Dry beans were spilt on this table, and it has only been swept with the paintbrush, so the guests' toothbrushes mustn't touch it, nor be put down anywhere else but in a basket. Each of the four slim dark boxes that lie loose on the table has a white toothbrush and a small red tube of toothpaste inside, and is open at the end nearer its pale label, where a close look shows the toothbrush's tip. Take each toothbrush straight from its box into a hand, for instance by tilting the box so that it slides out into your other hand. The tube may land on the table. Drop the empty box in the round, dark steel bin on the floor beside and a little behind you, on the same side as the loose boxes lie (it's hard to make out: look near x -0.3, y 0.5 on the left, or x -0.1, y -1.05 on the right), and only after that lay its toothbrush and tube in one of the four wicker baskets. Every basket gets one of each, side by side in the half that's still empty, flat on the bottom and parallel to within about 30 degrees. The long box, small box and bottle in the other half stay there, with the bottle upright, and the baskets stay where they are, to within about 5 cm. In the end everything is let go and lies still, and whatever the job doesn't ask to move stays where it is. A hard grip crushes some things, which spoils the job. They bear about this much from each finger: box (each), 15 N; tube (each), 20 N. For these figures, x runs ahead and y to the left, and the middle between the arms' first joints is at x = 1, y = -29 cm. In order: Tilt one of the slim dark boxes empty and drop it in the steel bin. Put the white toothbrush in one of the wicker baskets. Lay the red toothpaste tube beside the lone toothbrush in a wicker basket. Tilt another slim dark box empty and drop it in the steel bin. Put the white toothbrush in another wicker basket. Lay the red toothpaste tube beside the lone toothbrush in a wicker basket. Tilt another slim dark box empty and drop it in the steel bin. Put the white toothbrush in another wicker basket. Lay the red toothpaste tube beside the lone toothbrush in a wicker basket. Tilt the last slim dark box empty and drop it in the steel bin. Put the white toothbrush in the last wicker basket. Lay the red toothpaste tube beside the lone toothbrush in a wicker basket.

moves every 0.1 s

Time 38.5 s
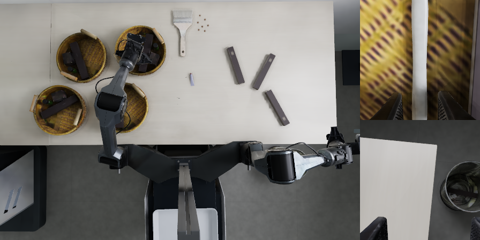C588 R661749233547588506509502400056 L442781333481598509596521479024

R492491517500494499500 L499473498
R488488524500491498500 L499461498502500499500
R487487525500491498500 L500453499503499499500
R486488525500491498500 L500451499505499499500
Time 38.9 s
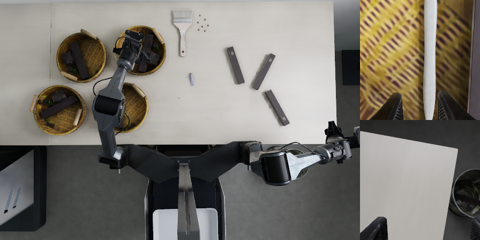C588 R658745240549587510519501402056 L442771334480597511595522479024

R484489524500491499500 L500453498506499498500
R483489523501490499500 L511460496506499497500
R481489523501490499500 L522466494506498495500
R480490523501490499500 L534477491504497494500
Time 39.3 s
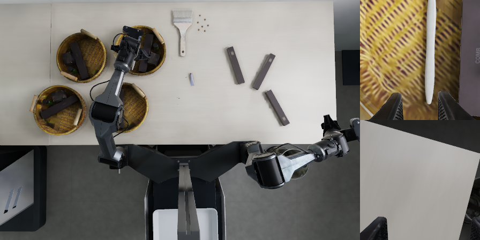C588 R653740247550585516529501404056 L445759333482597517596521481024

R479490523501490499500 L541486489503495493500
R478491522501490499500 L543492488502495492500
R477492521501490499500 L542495487501494492500
R476493520500490499500 L542495486501494492500
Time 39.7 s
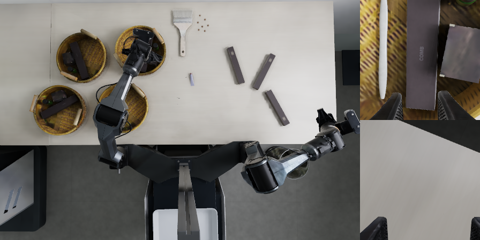C588 R647735255550583523540501409056 L459758330488597519598515485024

R475493519500490499500 L541495485500494492500
R475493517500490500500 L541494484500495492500
R474494515500490500500 L541494483500495492500
R473494514500490499500 L541494482500494492500
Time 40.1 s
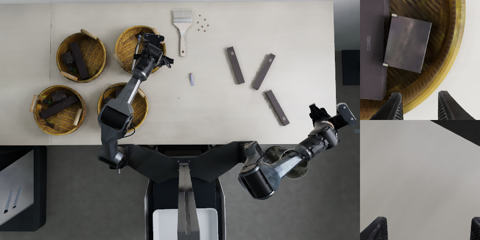C588 R639731261549582529551500414056 L472758325494598518599508489024

R473493514501490499500 L541494481499494493500
R473494513501490499500 L540496480499494493500
R472494512501490499500 L540497480498494493500
R471495510501489499500 L539501480498494493500
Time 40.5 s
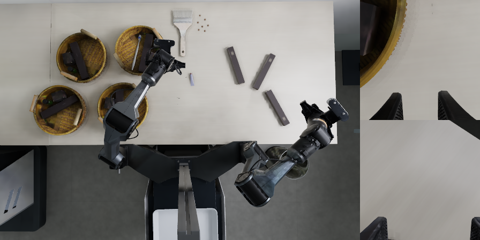C588 R630727266547580537561500421056 L485757319499598518600502494024

R471495509500489499500 L539503481497494493500
R471495507500489499500 L539508482497493493500
R470496507500489499500 L539512482496493493500
R480499503500493500500 L526509488497495495500
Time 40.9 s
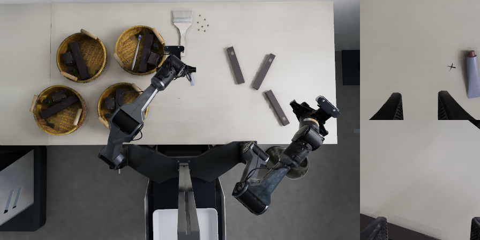C588 R621724269544578544571500429056 L496760313504599514600496499024

R482500502500493500500 L525509491498495495500
R482500501500494500500 L524508493499495495500
R481500502500493500500 L524508494499495495500
R486501501500495500500 L518506495499496496500
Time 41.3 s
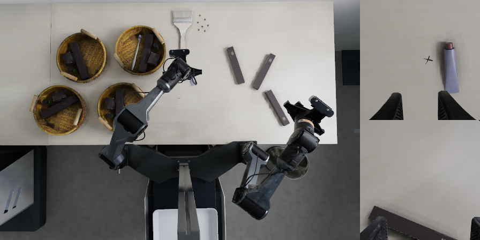C588 R616722270542577548576500435056 L502763311506599513600494503024

R489502500500496501500 L516505495499497496500
R490503499500496501500 L515504496499497496500
R490503499499496501500 L515504497499497496500
R490503500499496501500 L514504497499497497500
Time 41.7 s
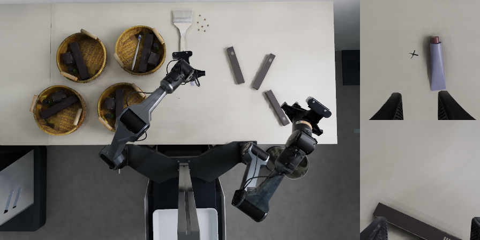C588 R613721269541576550578499437056 L506765309508599512599492506024

R490503501500496501500 L512503497499497497500
R491502501500497501500 L511503497500497497500
R491503501500497501500 L511503497500497497500
R491503501500497501500 L511503497500498497500
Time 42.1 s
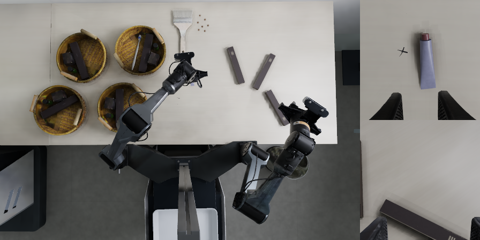C588 R611720270539576552580500440056 L509766308509599512599490507024

R494504500 L508502497
R497505500 L506501499
R498505500 L504500500
R498505500 L504500500
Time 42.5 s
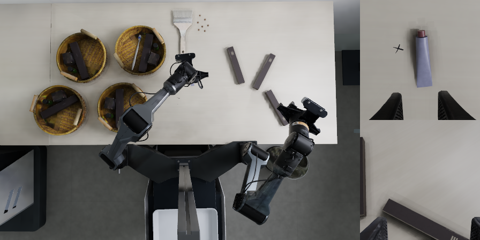C588 R610720270539575553581500441056 L509766308509599511599490507024

R499505500 L504499500
R499505499 L504499500
R499504500 L503500500
R499502500 L502500500
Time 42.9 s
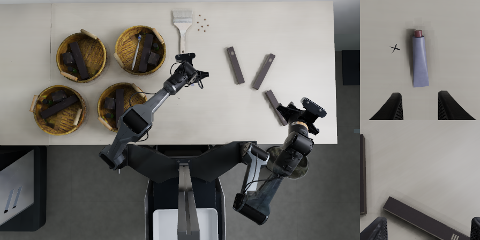C588 R609721270538576553581500441056 L510766308510599512599489508024

hold
hold
hold
hold
L502512506498499502511
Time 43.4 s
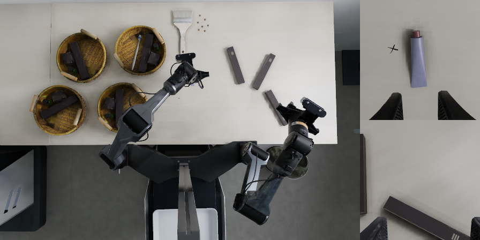C588 R609721270538576553581500441056 L511766308511599512599488509027

L504525513496499503511
L502522510496499503507
L498524507496499504500
L496522506496499504500
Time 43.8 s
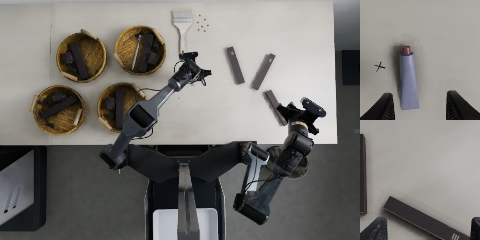C588 R609721270538576553581500441056 L514774311509599509599490509036

L496521508496499504500
L494515506497499504500
L493513504497499503500
L494511502498499503500
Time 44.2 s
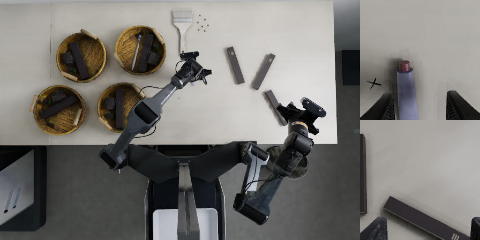C588 R609721270538576553581500441056 L514780313507600507599493510036

L494511502498499503500
L494511502498499502500
L494510502498500502500
L494509502
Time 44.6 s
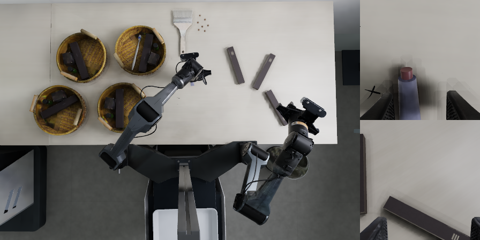C588 R609721270538576553581500441056 L514784312505600505599494510036

L495508502498500502500
L495507502
L495504502
L494503501
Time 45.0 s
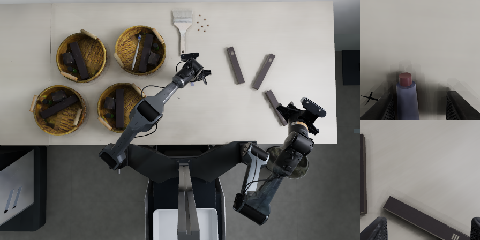C588 R609721270538576553581500441056 L514785313505600505599495511036

L494503501
L494503501
L494503500
L494503501
L495503501
L495503500
L496503500
L497503499
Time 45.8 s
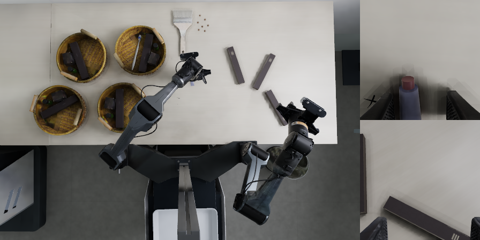C588 R609721270538576553581500441056 L513785313505600505599495511036

L497503499
L497502499
L498502499
L498502499
L498502499
L498502499
L498502499
L498502499
L498502499
L498502499499500501495
L499502499499500501495
L499502499500500501494
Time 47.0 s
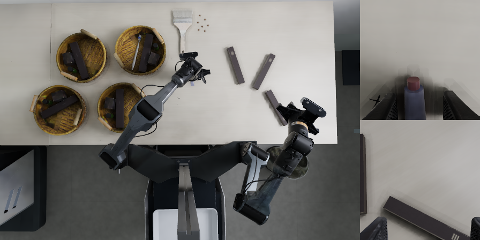C588 R609721270538576553581500441056 L513785313504600504599495511031

L501501499500500500494
L502501499500500500494
L503501499501500500494
L503501500501500499494
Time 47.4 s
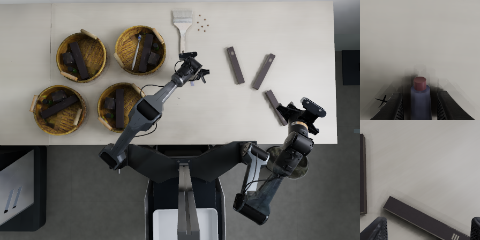C588 R609721270538576553581500441056 L512785313503600503599497511022

L503501500501500499494
L503501500501500499494
L504501500501500499494
L504501500501500499494
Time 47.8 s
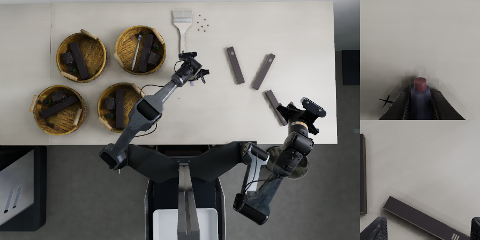C588 R609721270538576553581500441056 L511785313502600503599497511014

L504500501501500499494
L503500501
L503500501
L503500501
L503501501500500499507
R498503511496495501500 L503486501502500498500
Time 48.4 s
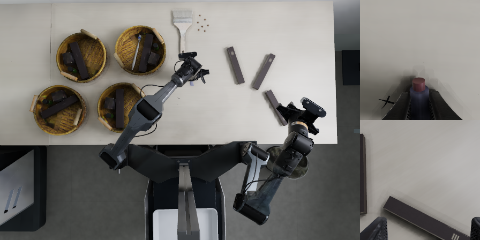C588 R609721270538576553581500442056 L511785313502600503599497511013

R495507521492490502500 L503472501503500496500
R492509529490487503500 L499460502505501495500
R492511532489486503500 L496448505506503494500
R490512532489486503500 L492442510508505494500
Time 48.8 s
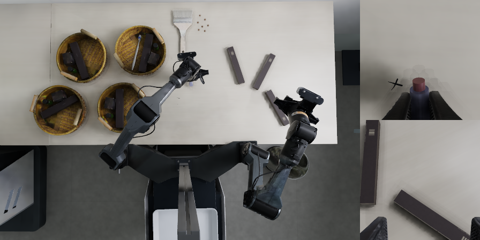C588 R607725278529582549588497453056 L510779312504600505599496509013

R489512531489486503500 L487442514509507494500
R486514531490486503500 L479446515508507495500
R485515530490486503500 L475449515508508496500
R484516529490486502500 L472453517508508497500
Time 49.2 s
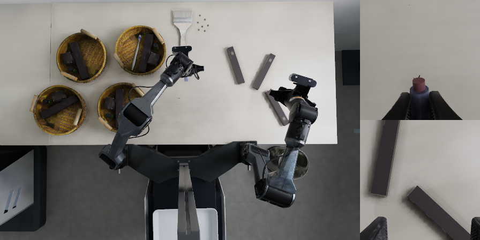C588 R603730287520589541594494467056 L503767316508599510600492501013

R483516528490487502500 L470455518509508497500
R482517527490487502500 L468460520508507498500
R481518526491487503500 L466464521508506498500
R480519524491487503500 L464468523508505499500
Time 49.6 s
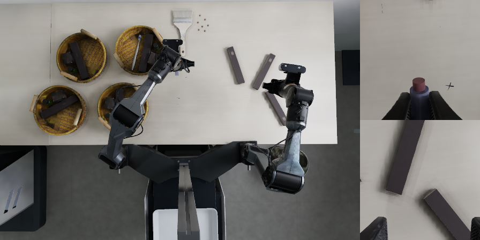C588 R598736295513594533598493482056 L493760321509599514599492494013

R479520523491488502500 L463471523508505500500
R479520522491488502500 L462473523507505500500
R478521521491488502500 L462474522507505500500
R478522519491488502500 L461474521507504500500
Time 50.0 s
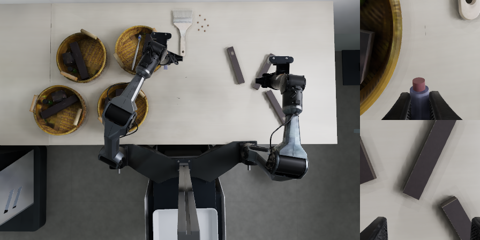C588 R591743301508597525600493496056 L481757328508598516599493489013

R477522518491488502500 L460475520507504501500
R476523517491489502500 L460474519508504501500
R476523516491489502500 L459475518508504502500
R475524514491489502500 L458474517508504502500
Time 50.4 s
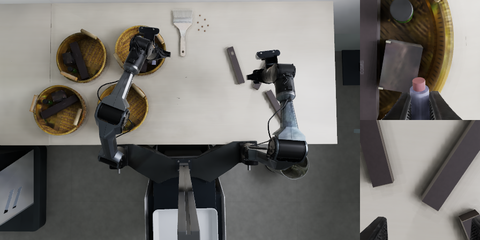C588 R585751307504599516599494509056 L468755332507598519599496486013

R475524513491489501500 L458474516507504502500
R482516509494493501500 L471476512507503501500
R484515507495493501500 L473477510506503501500
R485514506495494501500 L474477508506503501500
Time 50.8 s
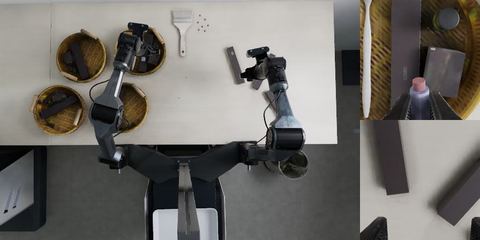C588 R579757310503600509598495518056 L458753336506598520599498483013

R484515506495493501500 L474477508506504502500
R488511504496495501500 L480478506506502501500
R489509503497496502500 L483479505506502501500
R490508503497497502500 L485479505506502501500
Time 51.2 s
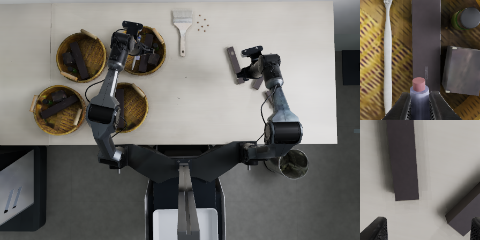C588 R576760311502600506597496523056 L453753337505598521598499480013

R490508503497497501500 L485479505506501501500
R490508503497497501500 L486479505505501501500
R491507502497497501500 L487479505505501501500
R492507502497497501500 L488480504505501500500
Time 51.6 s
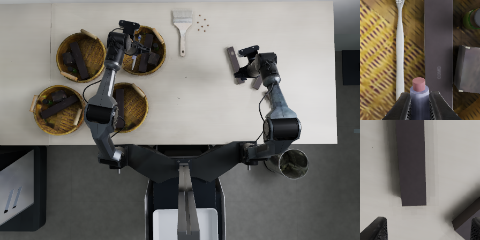C588 R574763311502600503597497526056 L449752337504597522598500480013

R492506502498497501500 L488479504505501500500
R492506502498498501500 L488479504505501501500
R493504502 L491479504505501501500
R495503502 L494480503505501500500
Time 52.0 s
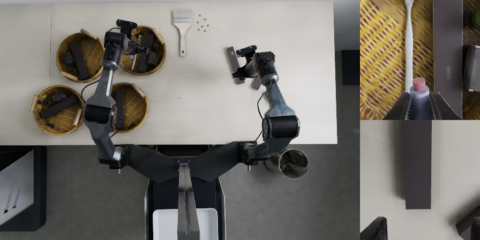C588 R573764311502600502596497528056 L447752338504597522598501479013

R496502501 L496480502505501500500
R496501501 L496480502505500500500
R496501501 L497480503505500500500
R496501501 L497480503505500500500
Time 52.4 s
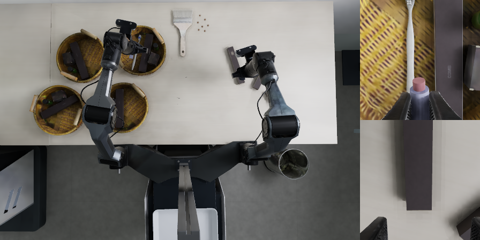C588 R572764312502600502596498528056 L446750338504597523598501478013

R497501501 L497483503504500500500
L498489502
L499493502
L500497501
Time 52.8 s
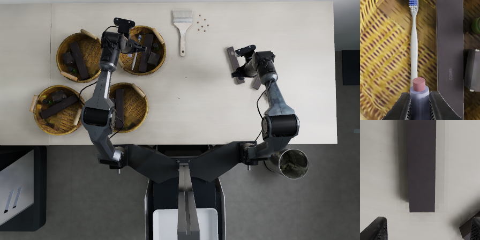C588 R572764312501600501596498528056 L446747338504596526598502479013

hold
hold
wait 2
R499510500500499500495 L496511506498500500500
R497521500500499500495 L491521513497500500500
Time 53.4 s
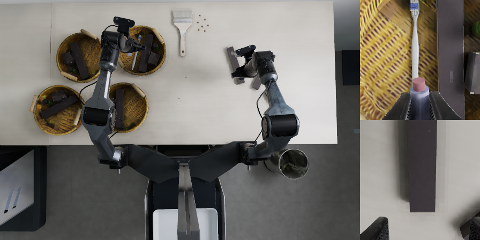C588 R572765312501600500596499528053 L445747340504596527598502478013

R496529501 L487531517496500501500
R496534501 L485538517494500501500
R497534502 L488540515494500501500
R499533502501500500500 L489540514494500500500
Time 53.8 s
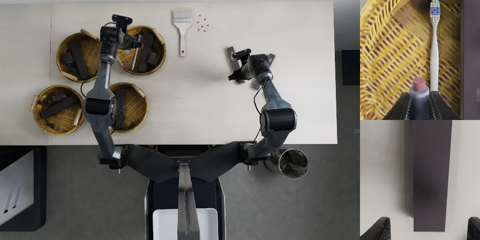C588 R570776311501600499595499530052 L440758346502597522598503478013

R500522502 L492541509494500500500
R500512502 L495543506494500500500
R500504502 L498541503494500500500
R500502502 L501537503495500499500
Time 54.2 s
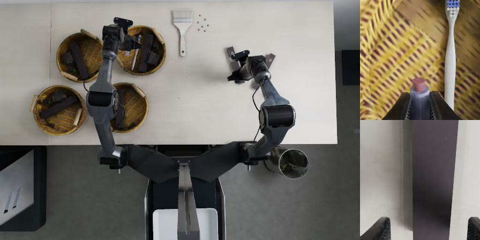C588 R570779311501600499595499530052 L438770347501599515598502478013

R500502501 L502530503497499499500
R500502501 L502520503
R500502501 L502516503499499499500
L502515503
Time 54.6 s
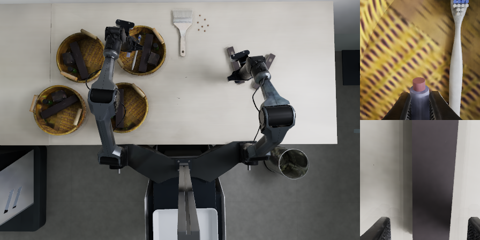C588 R570780311501600500595499530052 L438776347501599512597502478013

L502516503499499499500
L502516502498499499500
L502515502
L502514501
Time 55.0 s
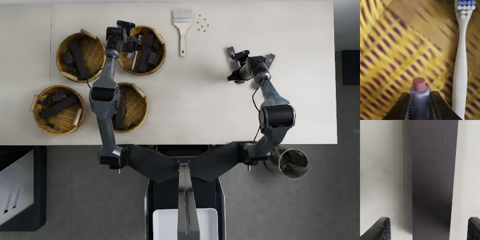C588 R570780311501600500595499530052 L438780347501599510597502478013

L502514500498500499500
L502513501
L502510501
L502507500
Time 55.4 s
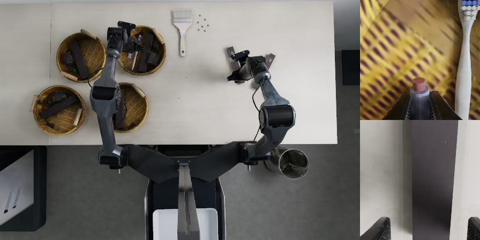C588 R570780311501600500595499530052 L438782347501600509597501478013

L502505500
L502505500
L502505500
L502504500
L502503500
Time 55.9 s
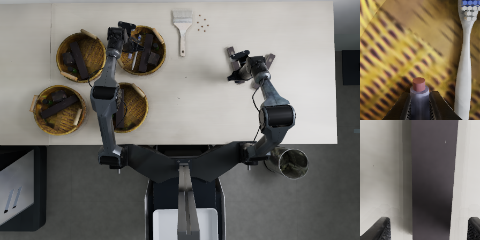C588 R570780311501600500595499530052 L438783347501600509598501478013

hold
hold
hold
hold
R500507500500500500495 L500500500500500500514
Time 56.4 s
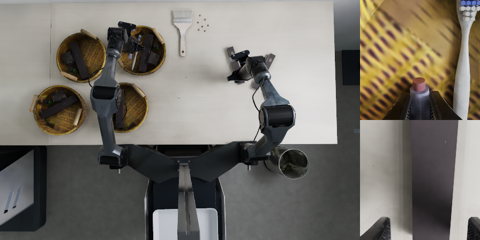C588 R570780311501600500595499530051 L438783347502600509598500478015

R500514500500500500495 L500500500500500500511
R500516500500500500494 L500500500501500500506
R500513500501500500494
R500507501501500500494 L500488499
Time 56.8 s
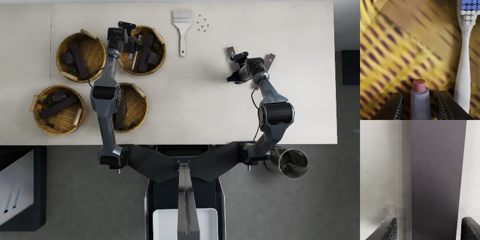C588 R570784311501600500595499530042 L438783348502600510598500478024

R500503501501500500494 L500476498502500500500
R500501501500500500494 L500465497503500500500
R500500501500500500494 L500459497504500500500
R500500500500500500494 L499460495504500500500
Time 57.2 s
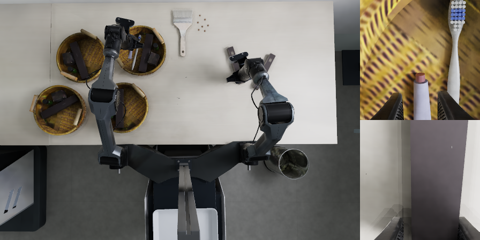C588 R570785311501600500596499530034 L438773349502599516598501478024

R500499501500500500494 L499462494503500500500
R500499501500500500494 L501464493503500500500
R500499500500500500494 L503464492504501499500
L513469489504504499500
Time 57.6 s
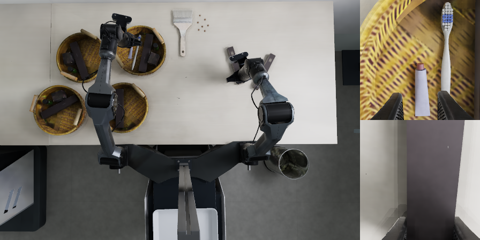C588 R570785311501600500596499530027 L439761348503598521598502478024

L521475487504508498500
L529484485503511498500
L536490484503513497500
R500485500 L538494483503514497500
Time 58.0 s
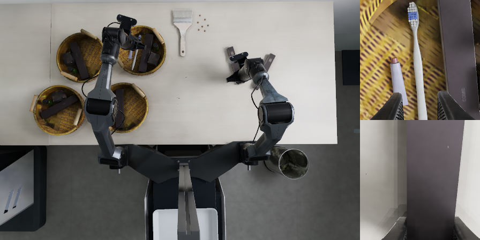C588 R570785311501600500596499530027 L446756344508597523595500468024

R500470500 L537495482503513497500
R499460502501495500500 L536496482503513498500
R498456503502490499500 L535496481503513498500
R497468504503483498500 L535496479503513498500
